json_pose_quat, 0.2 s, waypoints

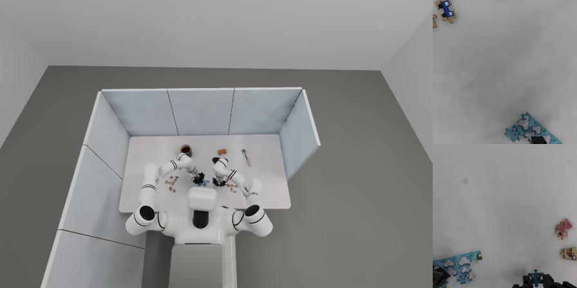R 307 -99 43, 0 -1 -100, -17 -99 1, 19. L 338 23 25, -7 -28 -96, 70 -70 15, 0. Camera -163 -49 1430, 50 -2 -87, 0 -100 2
{"right": {"position": [0.307, -0.099, 0.043], "rotation": [0.003, 0.996, -0.086, -0.002], "gripper": 0.019}, "left": {"position": [0.338, 0.023, 0.025], "rotation": [0.118, 0.918, 0.369, -0.088], "gripper": 0.000}}

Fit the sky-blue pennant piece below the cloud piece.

{"right": {"position": [0.288, -0.035, 0.039], "rotation": [0.002, 1.000, 0.000, 0.000], "gripper": 0.015}, "left": {"position": [0.344, 0.034, 0.021], "rotation": [0.211, 0.958, 0.165, -0.098]}}
